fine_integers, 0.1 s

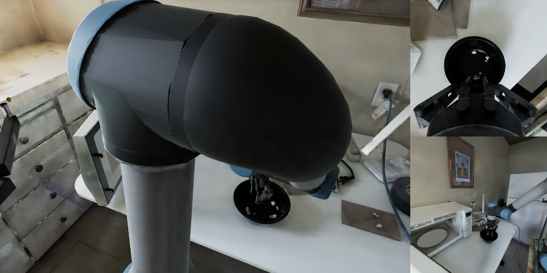R 440 33 94, 1 -1 -100, -82 -57 0, 33. Camera -129 -6 728, 75 28 -60, 35 -94 1
43985,3295,9354,27806,-14542,166,3254

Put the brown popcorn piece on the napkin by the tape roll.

43480,4124,8728,27788,-14525,12,3259
